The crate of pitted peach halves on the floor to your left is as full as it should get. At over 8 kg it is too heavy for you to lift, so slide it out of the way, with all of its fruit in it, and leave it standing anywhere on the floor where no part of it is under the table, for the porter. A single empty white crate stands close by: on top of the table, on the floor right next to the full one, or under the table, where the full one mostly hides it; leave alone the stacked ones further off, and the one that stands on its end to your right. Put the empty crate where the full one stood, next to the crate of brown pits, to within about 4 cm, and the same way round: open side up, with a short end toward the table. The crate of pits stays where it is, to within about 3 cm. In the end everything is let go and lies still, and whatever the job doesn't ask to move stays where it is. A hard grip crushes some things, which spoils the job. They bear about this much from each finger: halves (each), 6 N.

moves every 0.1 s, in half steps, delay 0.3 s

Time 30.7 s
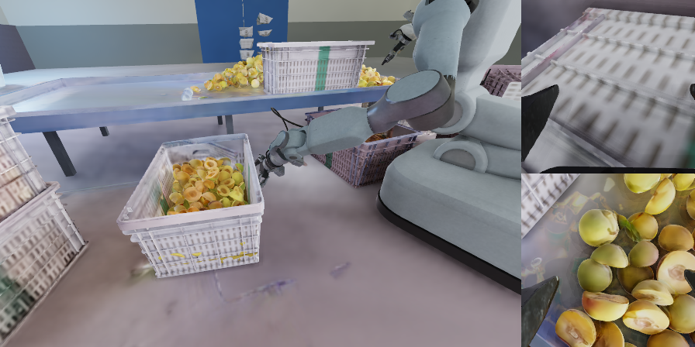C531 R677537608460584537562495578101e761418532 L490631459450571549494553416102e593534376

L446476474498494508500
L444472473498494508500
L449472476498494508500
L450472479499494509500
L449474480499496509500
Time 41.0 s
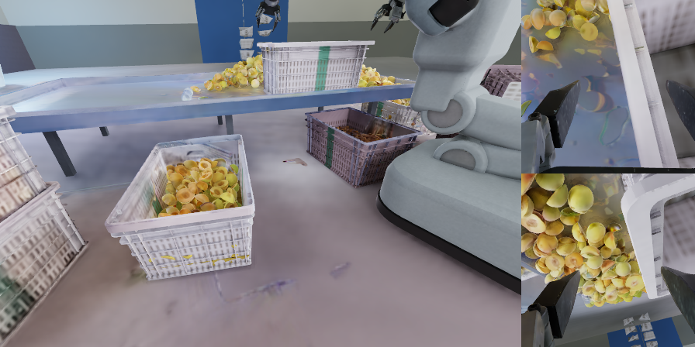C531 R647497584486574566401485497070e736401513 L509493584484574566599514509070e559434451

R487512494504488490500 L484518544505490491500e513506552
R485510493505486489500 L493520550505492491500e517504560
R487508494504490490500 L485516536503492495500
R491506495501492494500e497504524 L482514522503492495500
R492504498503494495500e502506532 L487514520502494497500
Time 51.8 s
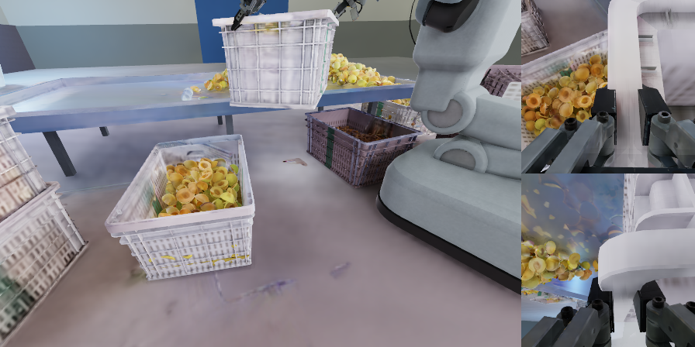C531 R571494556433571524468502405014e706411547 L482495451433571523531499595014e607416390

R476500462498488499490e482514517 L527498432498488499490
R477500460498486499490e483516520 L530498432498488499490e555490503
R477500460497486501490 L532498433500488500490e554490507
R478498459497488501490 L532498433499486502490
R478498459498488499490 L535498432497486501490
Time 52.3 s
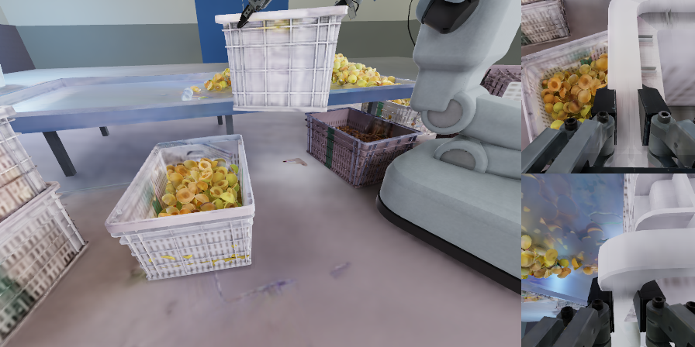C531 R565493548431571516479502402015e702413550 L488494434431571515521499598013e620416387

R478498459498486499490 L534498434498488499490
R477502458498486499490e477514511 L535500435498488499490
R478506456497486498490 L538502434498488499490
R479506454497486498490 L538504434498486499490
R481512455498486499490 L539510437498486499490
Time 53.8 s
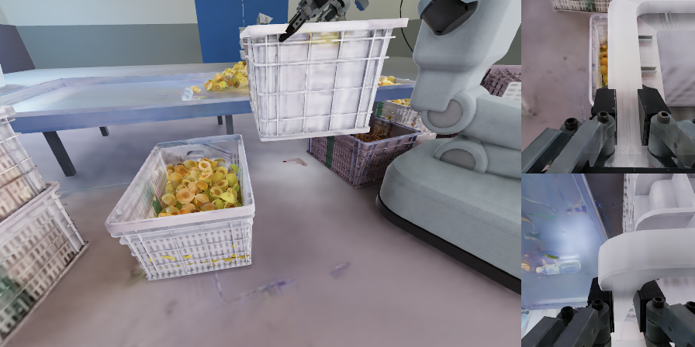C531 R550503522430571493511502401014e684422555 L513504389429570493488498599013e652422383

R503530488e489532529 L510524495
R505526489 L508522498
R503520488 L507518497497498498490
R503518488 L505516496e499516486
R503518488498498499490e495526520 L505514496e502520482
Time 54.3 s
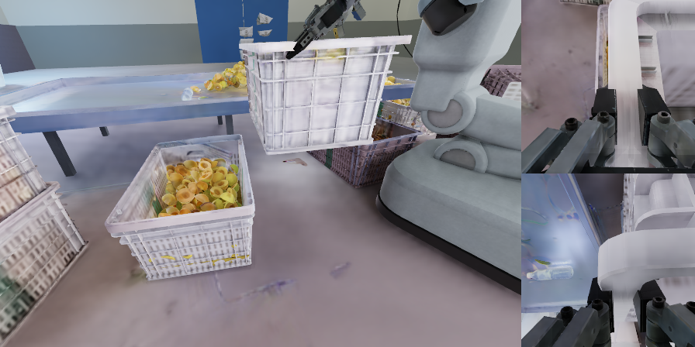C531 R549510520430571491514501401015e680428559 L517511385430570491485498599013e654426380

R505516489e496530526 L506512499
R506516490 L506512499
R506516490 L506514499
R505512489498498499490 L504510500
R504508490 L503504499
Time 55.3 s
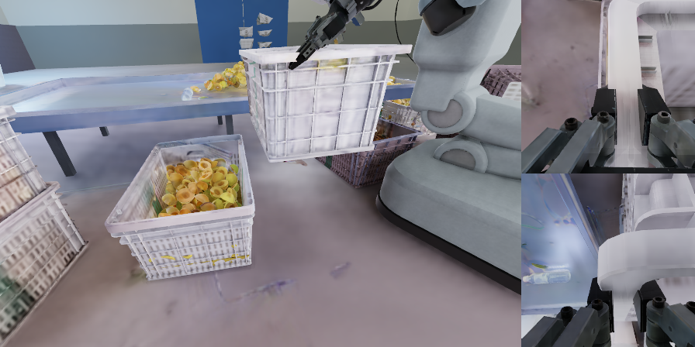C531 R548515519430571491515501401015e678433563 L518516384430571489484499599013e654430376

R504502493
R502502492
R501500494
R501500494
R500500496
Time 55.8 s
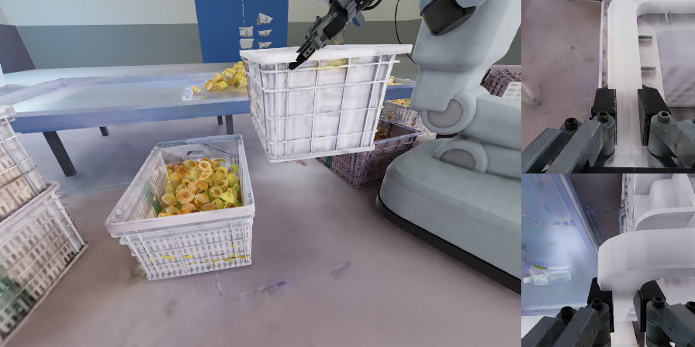C531 R549515518430571490515501401015e678434564 L518516384430571489484500599013e654431375

R500500496
R500516496 L502518501
R502532497 L503534502
R504558498 L505560503
R504574498 L507574504
R503568499e482546522 L508568502
R503566499500498500490e483552525 L510568504503498499490
R503570499 L507572507
R504570500 L509572505
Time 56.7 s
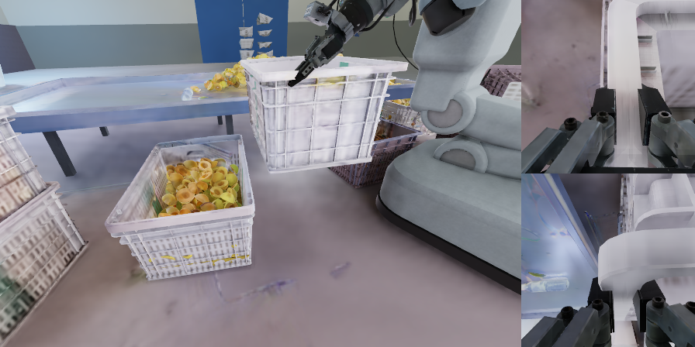C531 R549527518430571490515501401015e675440566 L519528383430570488484501599014e650434371

R504574500 L511574505
R503576499e481556516 L511576505504498498490
R503572502501498498490e486560519 L511572505
R504574500 L511574505
R501574503 L509576508
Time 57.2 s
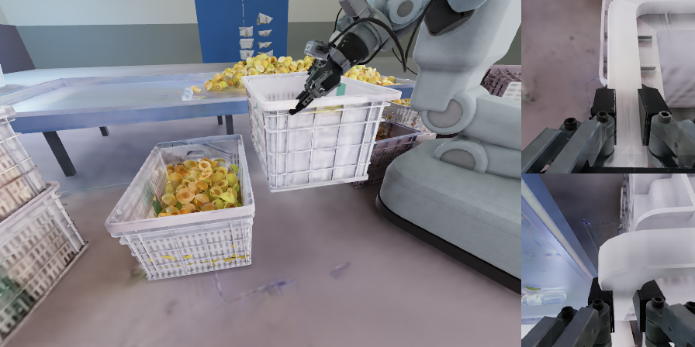C531 R549543518430570489516501401014e671451570 L520544383429570487483500599014e643440366

R501572503 L512572507501498498490
R501572503501498498490e488562512 L514572504
R499574502e492570514 L510576506503498499490
R502570501 L510572506
R503572502498498499490 L513572506
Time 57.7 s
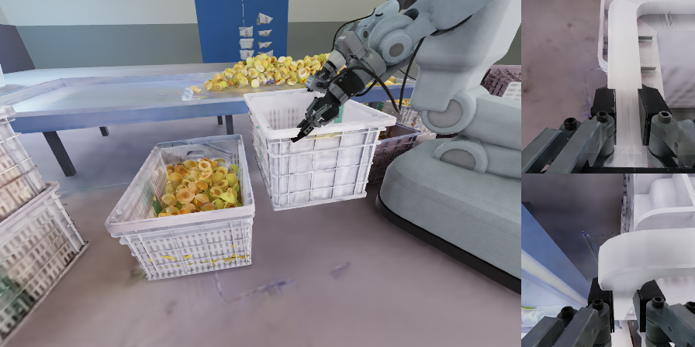C531 R550558518430571488517501402014e667462573 L521559383430570486482501598014e634446361

R502574501 L513574506503498499490e445532490
R502572504e497566505 L513572506e444530492
R503574502e498570503 L514572504
R503576499501498498490 L511574505
R503570502 L510570506501498498490
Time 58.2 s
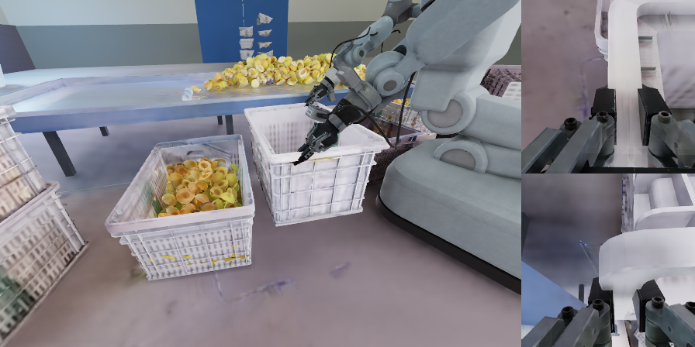C531 R550575518430570487519500402014e665476574 L523576383430570486480500598014e623454357

R504572500 L511572505
R504572500e494552494 L511572505
R506570501e495550492 L511568505
R506544499 L509542505
R502534501 L506534506
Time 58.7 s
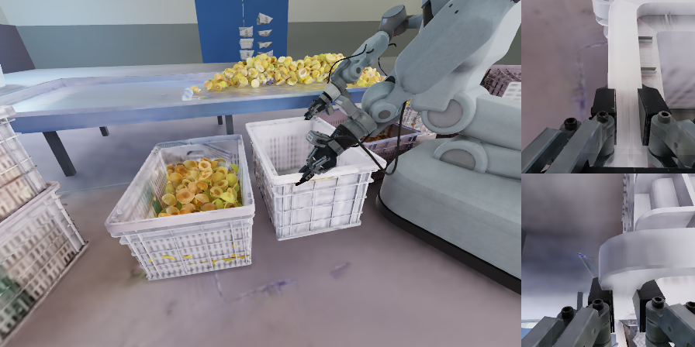C531 R550592519430570486520501402014e664489574 L525593383430570485479500598014e611464356

R500534500 L506534506
R503538499 L509536505e499536494
R503532499 L510530504e510534492
R500526500 L506524506
R502518501 L503518507
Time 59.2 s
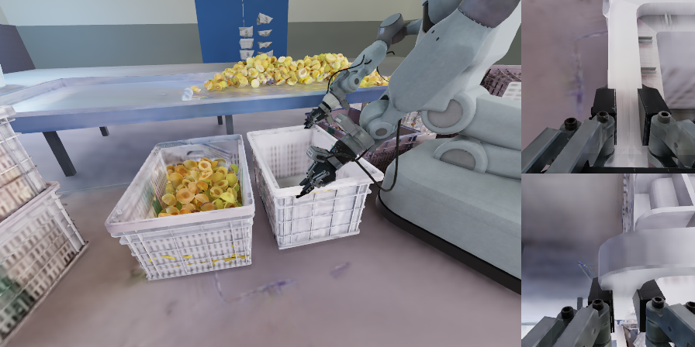C531 R551602519431571486520500402014e663496573 L526603383430570485479500598014e605472356

R502516501 L504516505
R502516501 L506516506e513522494
R503518499 L506516506e519524493
R506520499 L509518505
R506522499 L509518505
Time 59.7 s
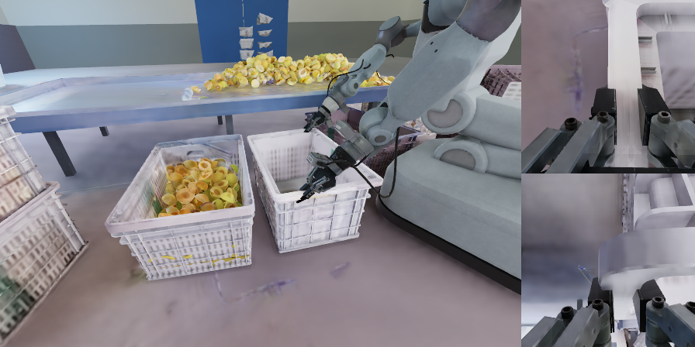C531 R551606519430570486519500402014e663499572 L526607384430570486480500598013e606477355

R508522498 L510518504
R508520498 L509512505
R510516499 L510512506e508510498
R510514499 L510512506e508510498
R510514499 L511510505
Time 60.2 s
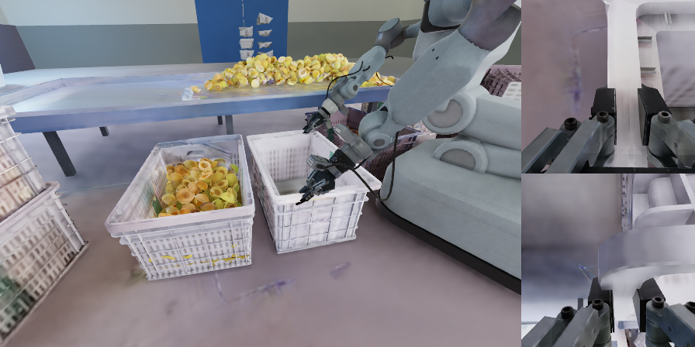C531 R550607519430570486519500402014e663500571 L526609384429569485479499598014e608480354

R509514496 L511510505
R508512498 L511510505
R506510499 L510510504
R506508499 L508508502
R506508499 L508508502
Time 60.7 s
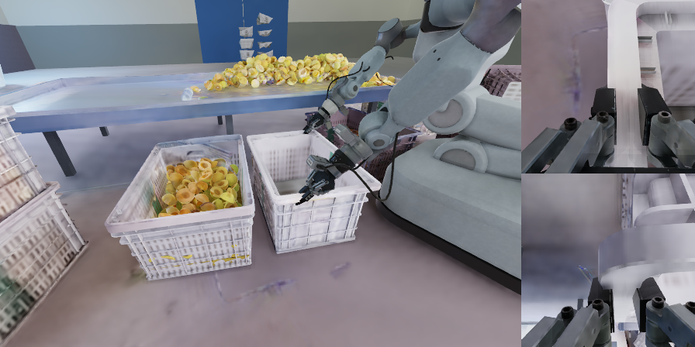C531 R550608519430570487519501402014e662501571 L526609384429569485479499598014e609481354

R506504499499498497536 L505504503
R506500499499498497536 L503502502
R503496499500498500531 L502500501
R501494503500500500512 L502498501
R506476501
R512458500
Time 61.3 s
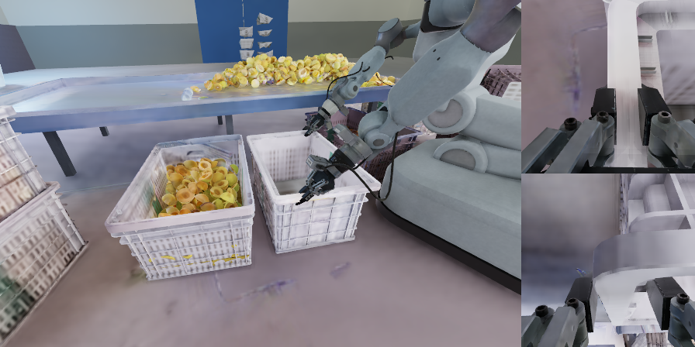C531 R551608519431571486520501402042e662500571 L526609384430570486479499598014e609481354

R516436500 Le511508497
R523430497 Le512508496
R521438496
R526440495 L502500508
R535438496 L507500516
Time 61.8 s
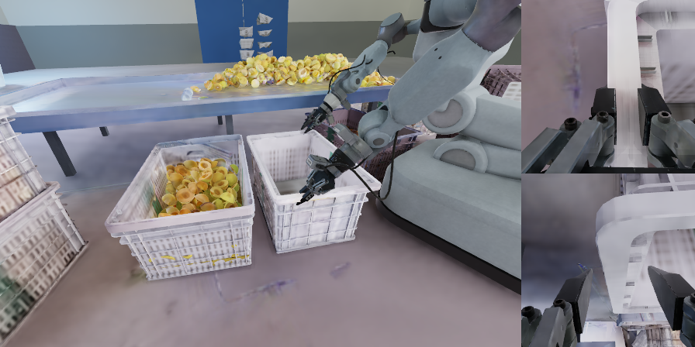C531 R553600520431571486520501402049e665494574 L527609384431571486479500598014e609481354

R535438496 L508500521
R540440496 L515500537
R546440498 L520500552
R542444500 L520500555
R544446497e549476520 L522500560503500499490e503534499
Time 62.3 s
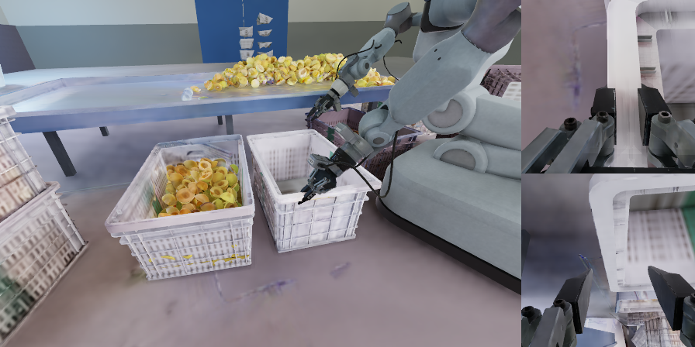C531 R560585520431571486520501402049e672484579 L528609385431570484478500598014e609482354

R549446500e556474520 L526500561503496499490e506544499
R543454498 L521500557
R543454498 L524500564503496499490
R547454503 L528500566502496501490
R534464502 L520500559e513552501
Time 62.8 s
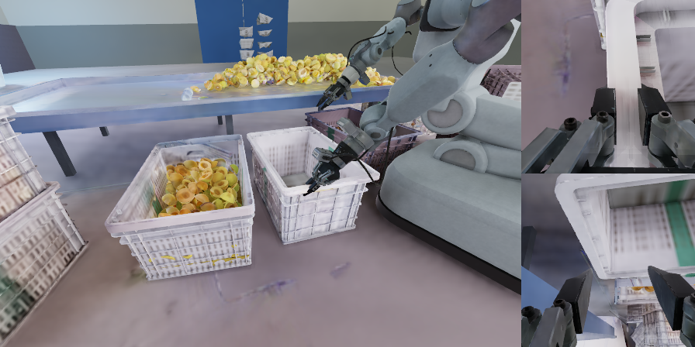C531 R570572521431571486520501402049e683476583 L534609396431570482476501597014e608488354

R524476499 L518502551503500499490e527552498
R523480497 L518502539501494498490
R521480501 L516502543
R519484500 L514502539e514538504
R513488501 L513502529503500499490e525536501
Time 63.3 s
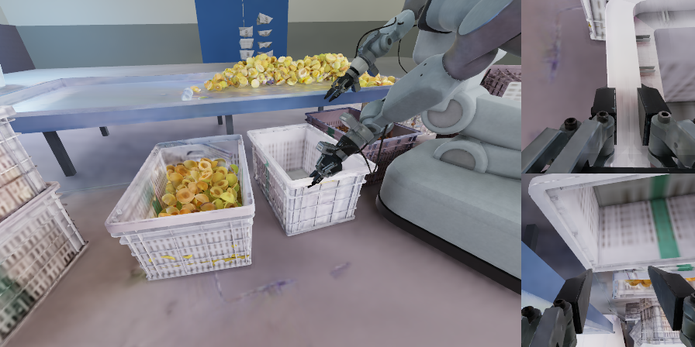C531 R578564522431571486520501402049e692471585 L539609407432570479471501596014e608498355

R510490499 L511502523
R507492500 L508502521
R508494498 L508502521
R507494500 L508502521500500500490e517528503
R508494498e506486499 L506502520e521530504
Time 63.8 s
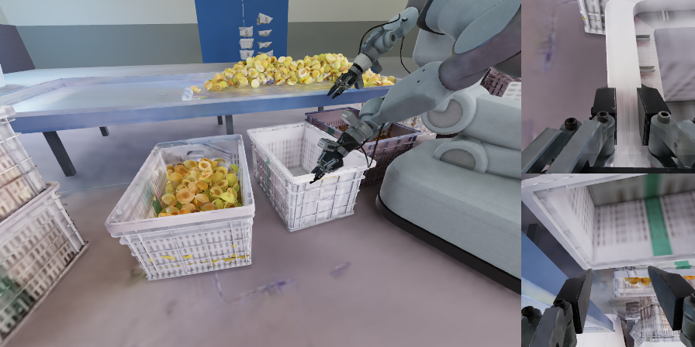C531 R581561522431571486520501402049e695468585 L542609413432570478470500595013e609505356

R507492500e506486499 L507502519
R507496500 L507502516
R506498499 L506502513
R506500499 L503502511
R506500499 L502502508
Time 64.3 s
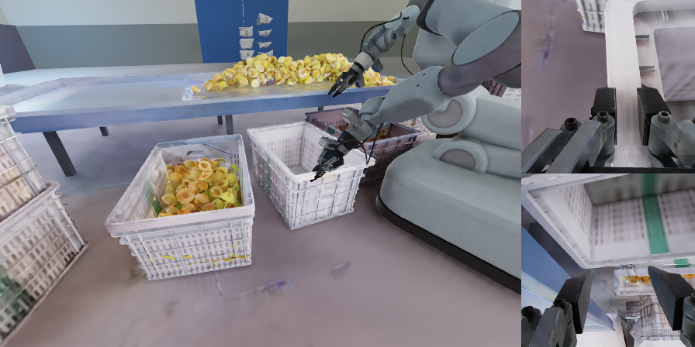C531 R582560522431571486520501402049e696467585 L543609415432570478469500595013e611509357

R506500499 L502502508
R504500500 L502502508
L502502508
L503500507
L501500506
L501502506
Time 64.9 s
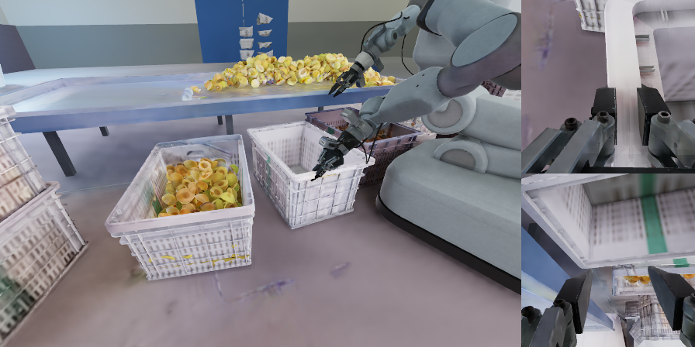C531 R583560522431571486520501402049e697467585 L543609416432570478469500595013e611510357

L501502506
L502500504
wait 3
L500500500500498500540
L500500500500498500540
L499500497500498500540
L499500494500498500522
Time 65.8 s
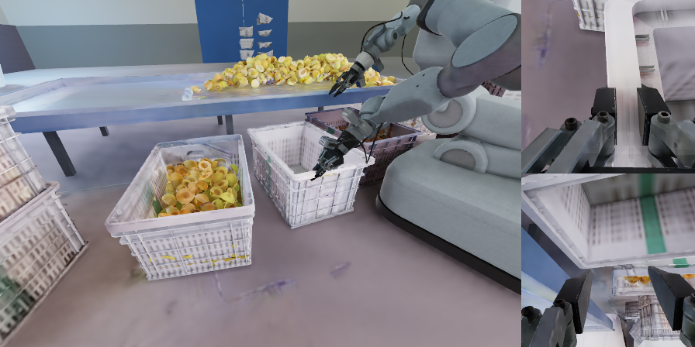C531 R583560522431571486521501402049e697467585 L543609417432570479470500595016e611510357

L499500494500498500509
L498500496
hold
hold
hold
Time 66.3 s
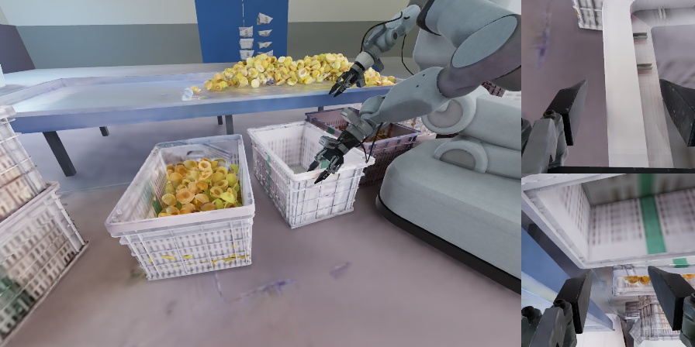C531 R583560522431571486521501402049e697467585 L544609417432571479469499595059e611510357

L500488500
L500476500
L497452501
L493432500
L473416495500502500510
L457410490502502501510
L439412481500502504517
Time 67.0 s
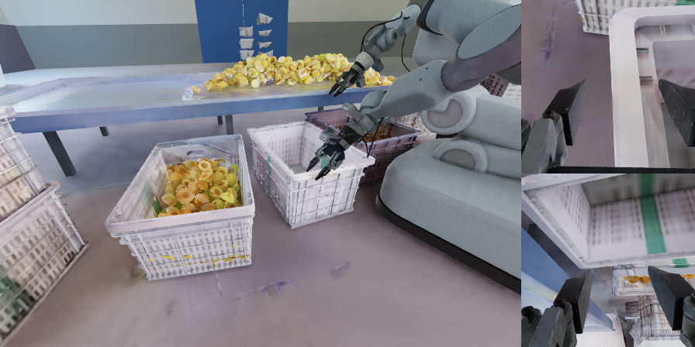C531 R583560522431571486521501402049e697467585 L543603416433571478468500595059e612506356

L432424477498502503512
L438444478501502503508
L450460481
L475482487
L489494495e490494501
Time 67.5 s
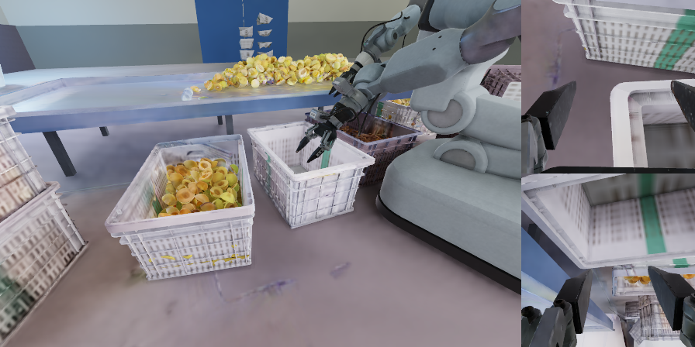C531 R583560522431571486521501402049e697467585 L531584412433571479469500595078e617496353

Le490494501
hold
hold
hold
hold
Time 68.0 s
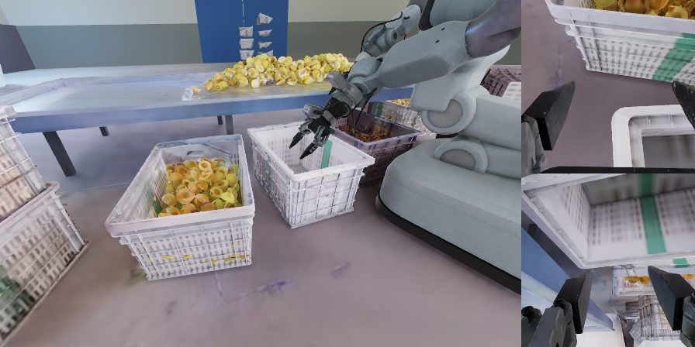C531 R583560522431571486521501402049e697467585 L527580410432570479469499595079e618494353

hold
hold
hold
hold
hold
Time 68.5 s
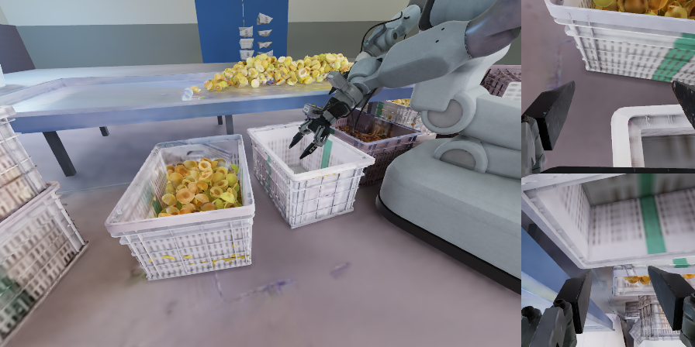C531 R583560522431571486521501402049e697467585 L527580410432570479469499595079e618493353

hold
hold
hold
hold
hold
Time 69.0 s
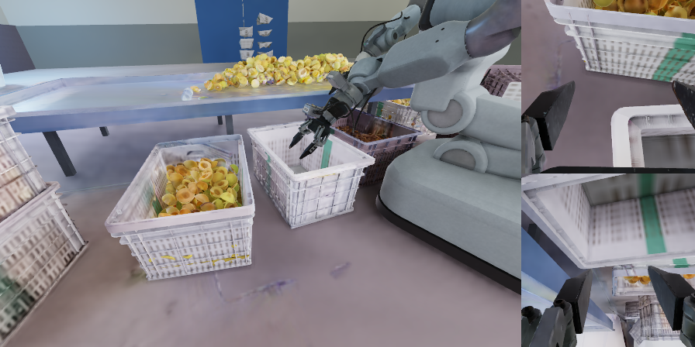C531 R583560522431571486521501402049e697467585 L527580410432570479469499595079e618493353

done
